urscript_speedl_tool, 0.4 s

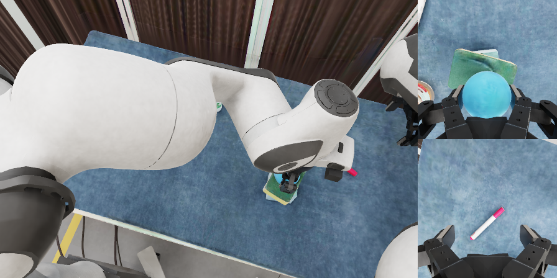R 443 643 345, 0 100 0, 4 0 -100, 85. L 189 706 248, 1 100 -1, -29 0 -96, 57. Camera 860, 0 90 43, 100 0 0

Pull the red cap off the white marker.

speedl(in_tool([-0.002, 0.002, -0.002, 0.00, 0.00, 0.00]), a=5) # right
rq_move(1) # right
speedl(in_tool([0.006, -0.001, 0.028, 0.00, 0.00, 0.00]), a=5) # left
rq_move(204) # left
